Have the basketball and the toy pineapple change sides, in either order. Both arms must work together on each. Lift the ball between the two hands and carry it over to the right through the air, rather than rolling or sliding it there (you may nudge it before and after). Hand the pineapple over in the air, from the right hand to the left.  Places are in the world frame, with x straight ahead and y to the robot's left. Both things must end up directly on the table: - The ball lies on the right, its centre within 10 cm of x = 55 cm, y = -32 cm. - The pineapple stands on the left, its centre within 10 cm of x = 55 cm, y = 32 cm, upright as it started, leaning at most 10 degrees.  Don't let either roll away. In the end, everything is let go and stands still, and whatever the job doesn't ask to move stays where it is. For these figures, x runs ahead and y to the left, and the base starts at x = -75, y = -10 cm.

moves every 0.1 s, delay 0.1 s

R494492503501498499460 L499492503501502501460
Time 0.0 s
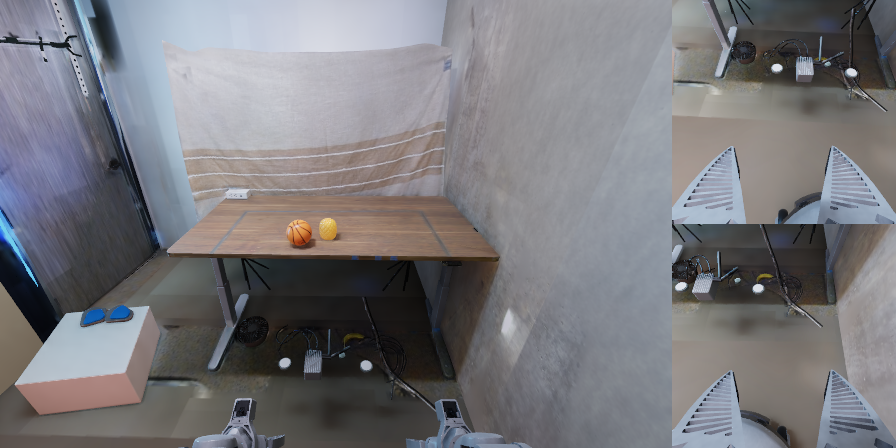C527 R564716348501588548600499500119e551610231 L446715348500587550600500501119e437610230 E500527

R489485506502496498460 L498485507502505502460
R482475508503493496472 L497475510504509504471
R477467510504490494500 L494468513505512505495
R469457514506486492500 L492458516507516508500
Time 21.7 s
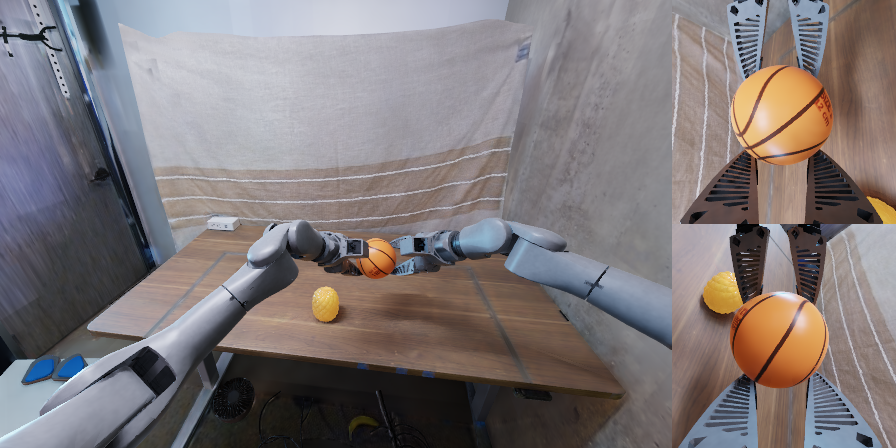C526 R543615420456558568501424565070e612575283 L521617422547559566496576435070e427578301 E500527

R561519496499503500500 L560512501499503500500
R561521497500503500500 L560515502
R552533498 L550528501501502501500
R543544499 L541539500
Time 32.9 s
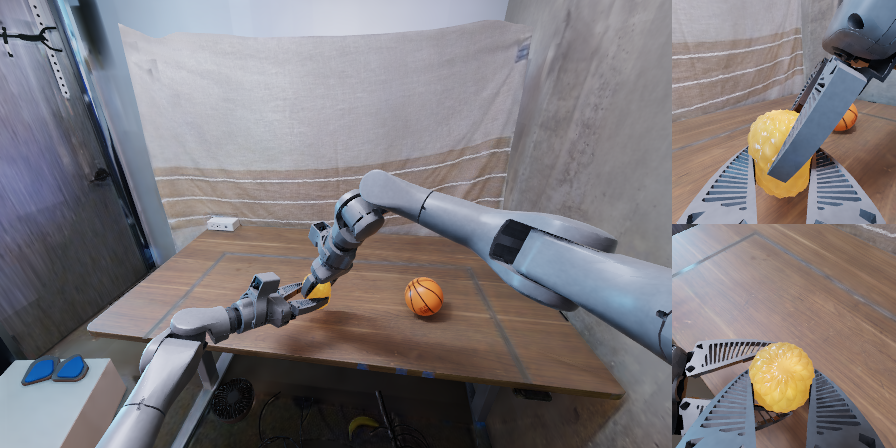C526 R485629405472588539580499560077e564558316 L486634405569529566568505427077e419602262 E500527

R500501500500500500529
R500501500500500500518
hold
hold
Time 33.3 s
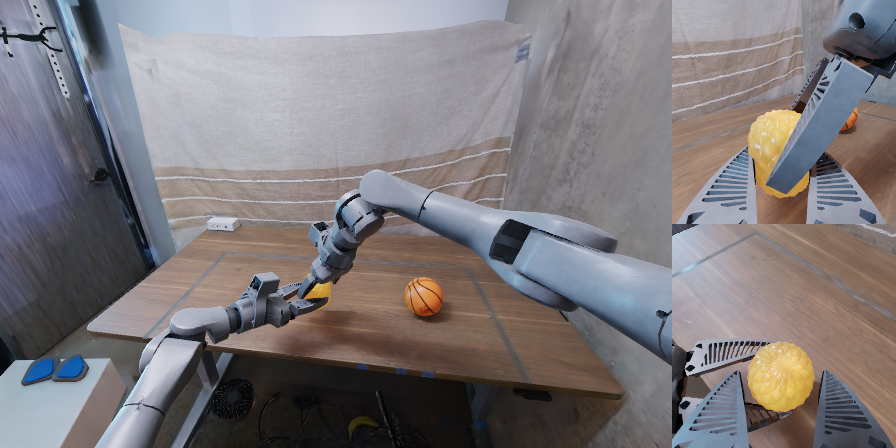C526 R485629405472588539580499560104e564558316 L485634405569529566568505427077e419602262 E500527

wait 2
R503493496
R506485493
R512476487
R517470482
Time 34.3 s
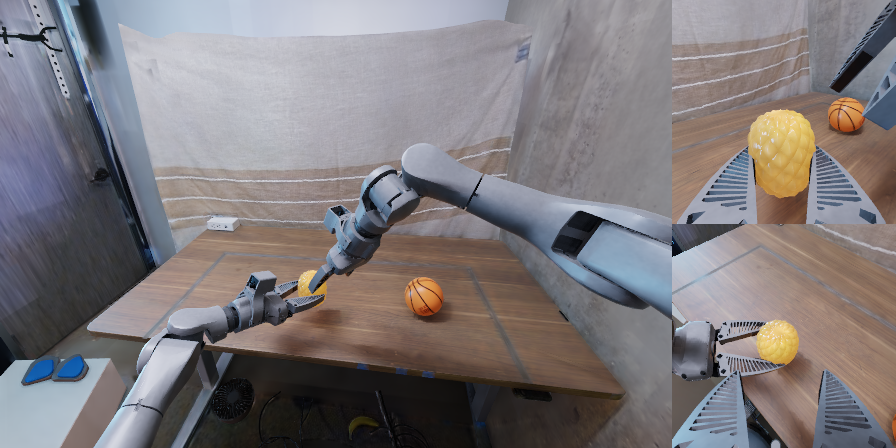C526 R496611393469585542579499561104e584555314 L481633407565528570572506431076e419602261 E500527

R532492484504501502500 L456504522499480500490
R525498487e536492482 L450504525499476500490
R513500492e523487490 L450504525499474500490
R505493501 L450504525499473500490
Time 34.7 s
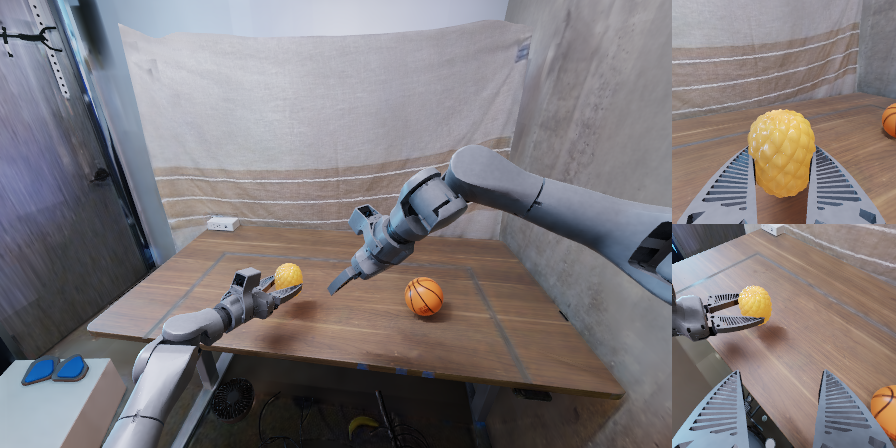C526 R508609386467583545580498560104e600555307 L460634418541528587589506456076e424605258 E500527

R500495501 L450504525500473499490
L449505527500473499490
Re506493498 L448507529500474499490
Re507492498 L448507530500475499490
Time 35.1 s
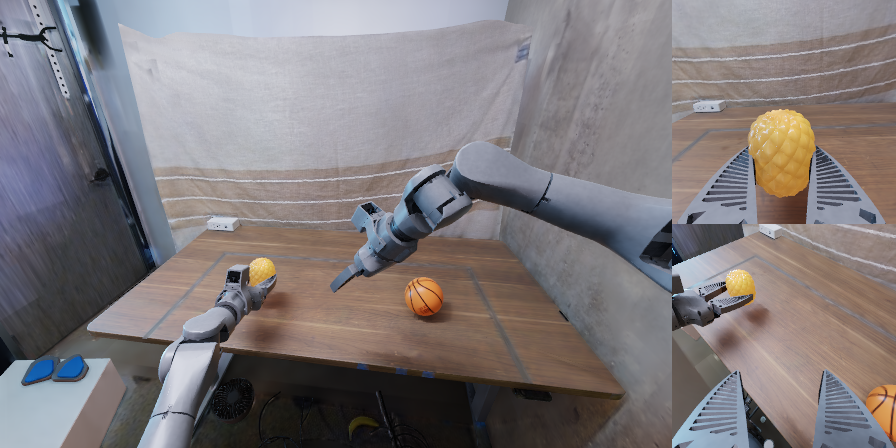C526 R508608387467583546580498560104e602552307 L437636428504529596600506494076e434607261 E500527

R500495502 L456514527500483500490
L465522524500491500490
L475528515500496500490
R500502499 L487528509
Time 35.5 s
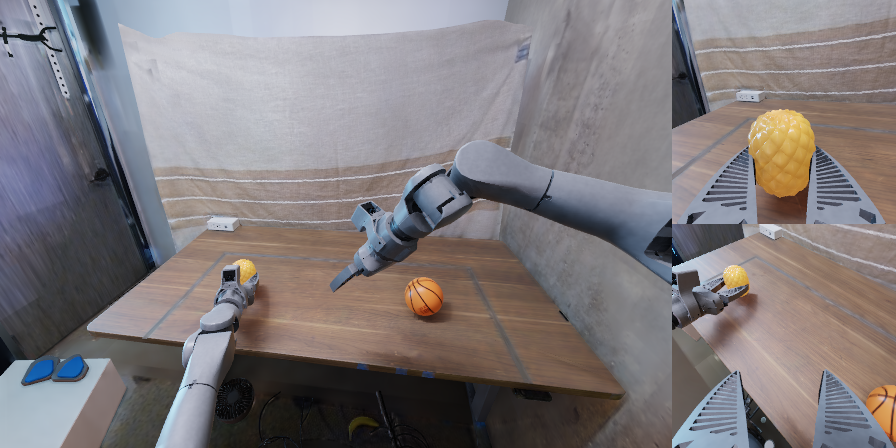C526 R508607387467582546580498560104e603550307 L420645437483529594599506516076e437604272 E500527

Re506493498 L495522505
Re506492498 L497514503
R500496503 L498508501
L498506500
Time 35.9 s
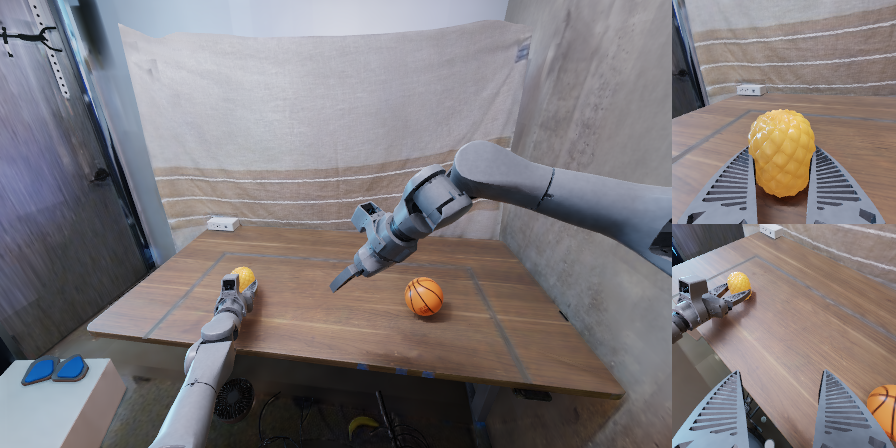C526 R508607387467582546580498560104e603549307 L417653439483529594599506516076e435601277 E500527

L499502501
hold
hold
hold
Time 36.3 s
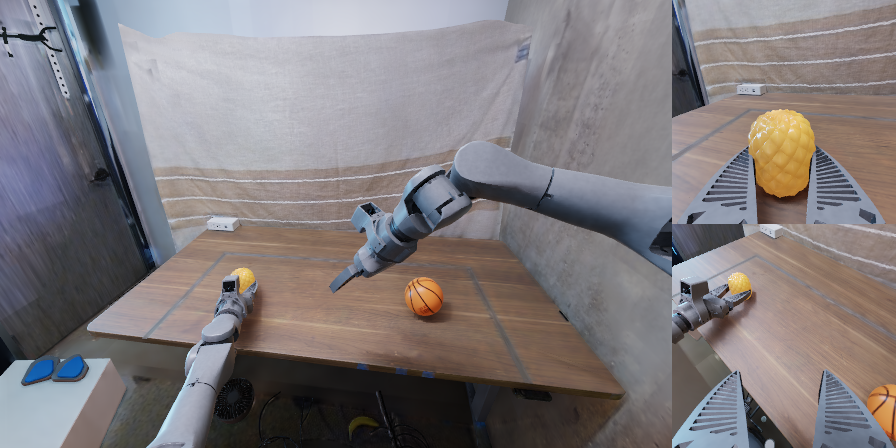C526 R508607387467582546580498560104e603549307 L417654439483529594599506516076e435601277 E500527

hold
hold
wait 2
L500500499500500500540
L500500499500500500540
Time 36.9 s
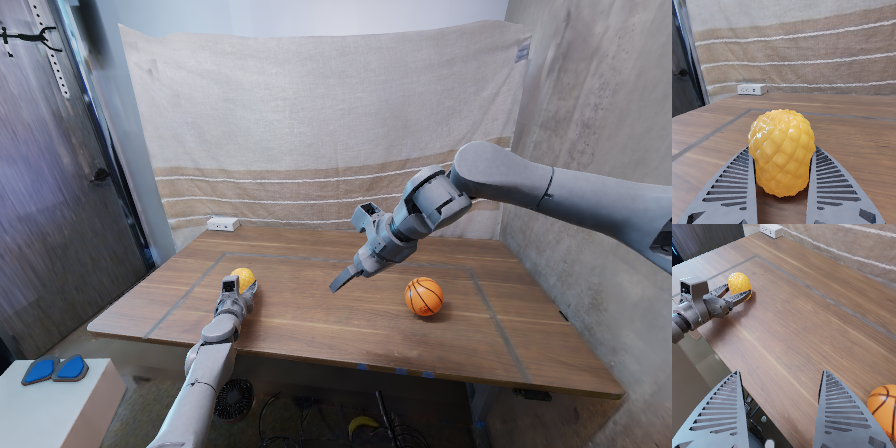C526 R508607387467582546580498560104e603548307 L417654439483529594598506516083e435601277 E500527

L500501500500500500530
L500501500500500500510
hold
hold
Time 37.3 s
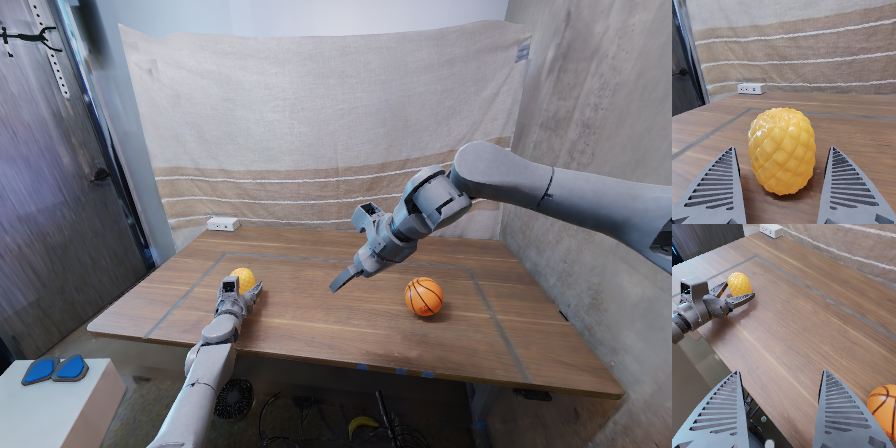C526 R508607387467582546580498560104e603548307 L417655439483529594598506516118e435601277 E500527

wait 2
L502496490
L504493481
L508493465
L511489456
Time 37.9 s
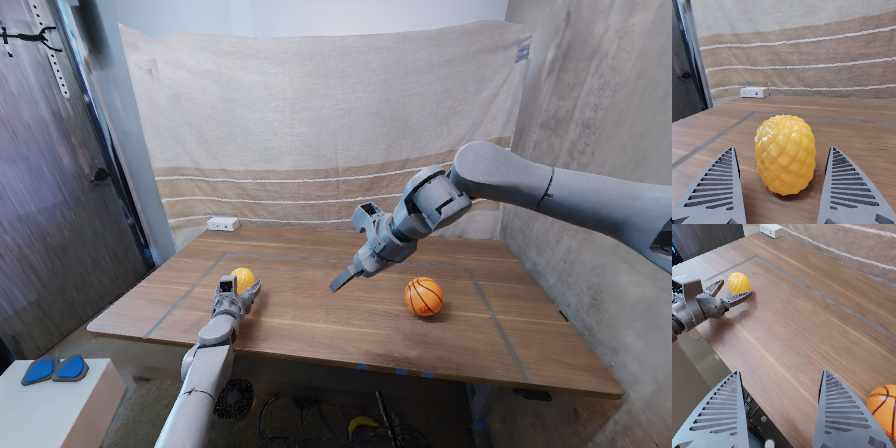C526 R508607387467582546580498560104e603548307 L417651436482528594598506517119e436603273 E500527

L511485453
L511483454
L509485464
L507490473
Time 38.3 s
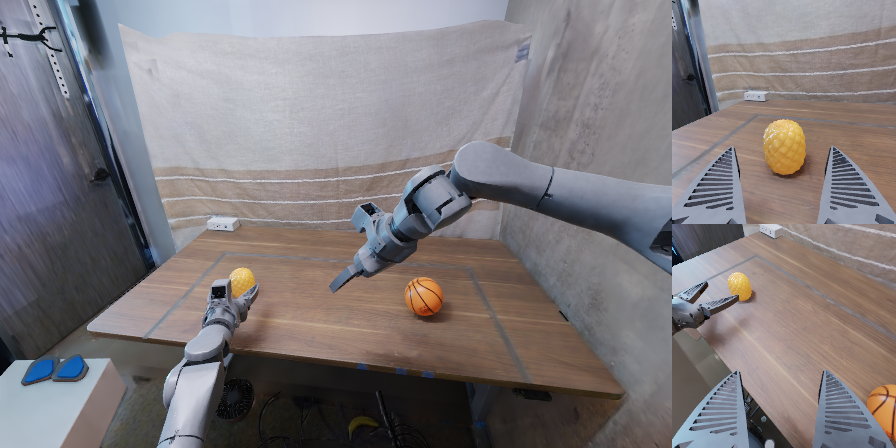C526 R508607387467582546580498560104e603548307 L420642420482528594598505517119e440610254 E500527

L504496486
L503502494
L502503498
L502503499
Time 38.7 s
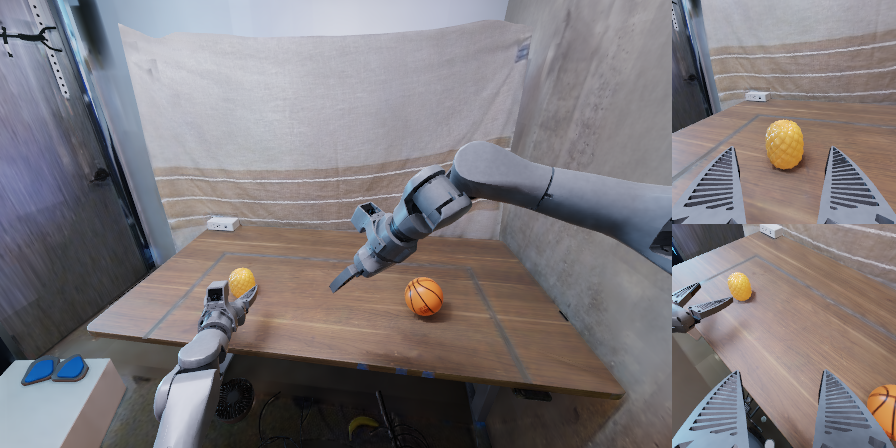C526 R508607387467582546580498560104e603548307 L421639413482528594598505517119e441611247 E500527

L502503499
L502503499
L502502499
L502501500
L501501500
hold
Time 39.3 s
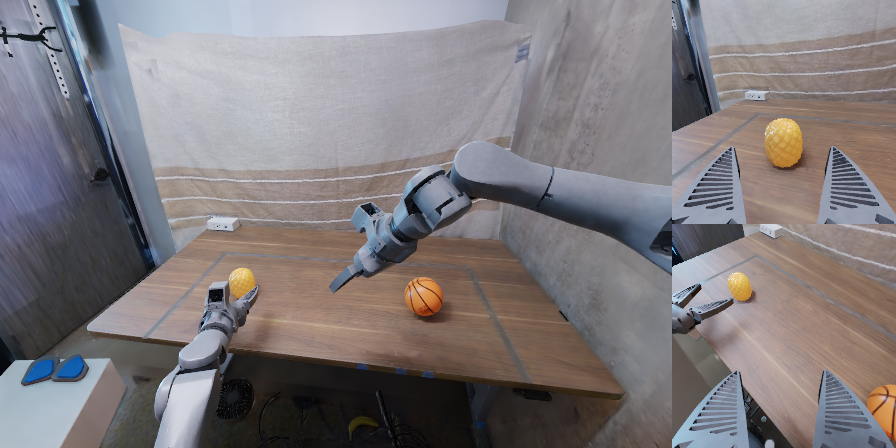C526 R508607387467582546580498560104e603548307 L422639413482529594598506517119e442611247 E500527

hold
hold
hold
hold
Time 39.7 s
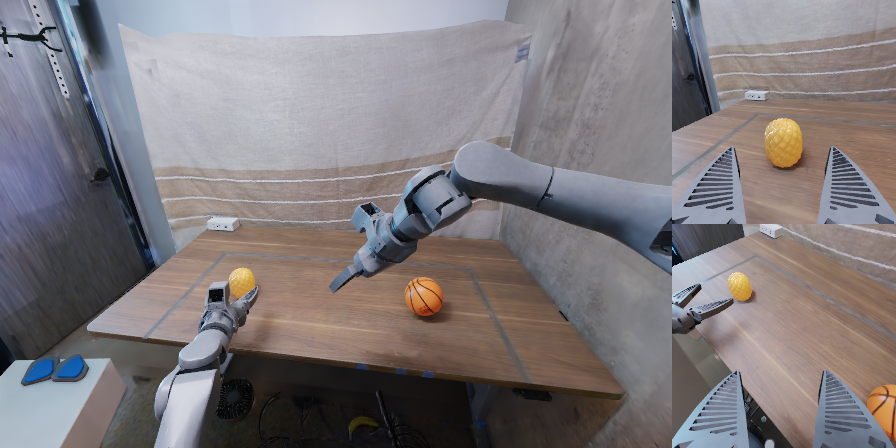C526 R508607387467582546580498560104e603548307 L422639413482529594598506517119e442611247 E500527

hold
hold
hold
hold
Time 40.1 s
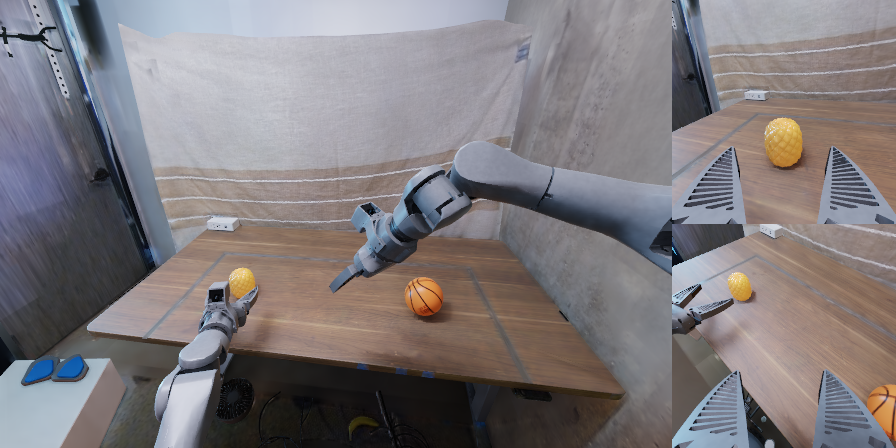C526 R508607387467582546580498560104e603548307 L422639413482529594598506517119e442611247 E500527

hold
hold
hold
hold
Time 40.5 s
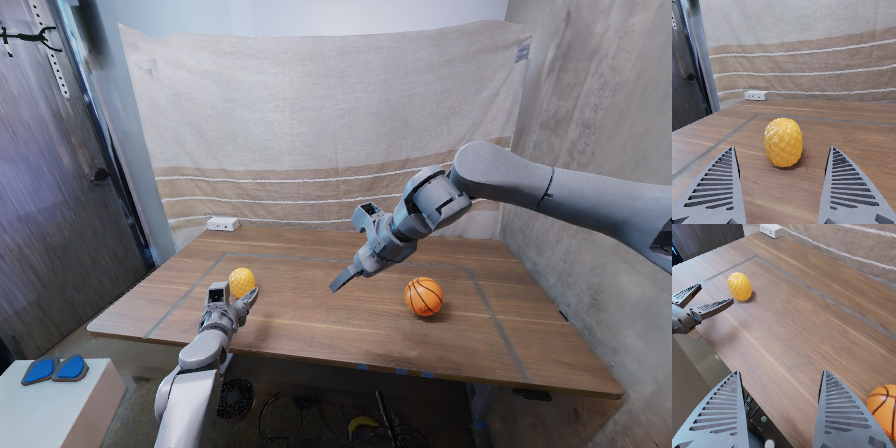C526 R508607387467582546580498560104e603548307 L422639413482529594598506517119e442611247 E500527

done
